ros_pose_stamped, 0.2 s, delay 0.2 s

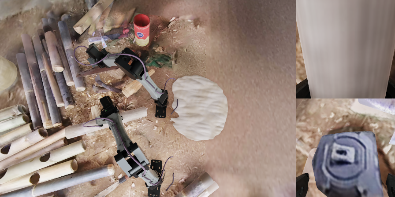R 493 -518 61, 53 -53 -67, -71 -70 0, 89. L 300 -77 63, 25 11 -96, 40 -92 0, 68. Camera 68 -5 940, 3 -26 -96, -99 -11 0
right_pose: {position: {x: 0.4932, y: -0.5178, z: 0.0609}, orientation: {x: 0.842, y: -0.353, z: 0.377, w: 0.155}}
right_gripper: {position: 0.0889}
left_pose: {position: {x: 0.3000, y: -0.0766, z: 0.0635}, orientation: {x: -0.970, y: -0.201, z: -0.133, w: 0.027}}
left_gripper: {position: 0.0678}

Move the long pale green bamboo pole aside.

right_pose: {position: {x: 0.4309, y: -0.4517, z: 0.1302}, orientation: {x: 0.869, y: -0.320, z: 0.351, w: 0.138}}
right_gripper: {position: 0.0884}
left_pose: {position: {x: 0.2508, y: -0.0483, z: 0.1142}, orientation: {x: -0.976, y: -0.178, z: -0.122, w: 0.028}}
left_gripper: {position: 0.0266}
